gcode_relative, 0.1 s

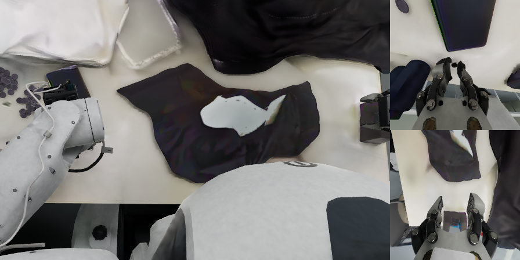R 288 -449 151, 8 47 -88, 100 0 9, 59. L 215 254 28, -1 -1 -100, 24 -97 0, 12. Camera 110 203 858, 17 -26 -95, -3 -96 26

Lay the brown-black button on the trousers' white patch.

T1 G91 G1 X0.0 Y0.0 Z0.0 A0.0 B0.0 C0.0 S59.6
T2 G91 G1 X0.0 Y-0.6 Z5.6 A0.0 B0.0 C0.0 S0.0
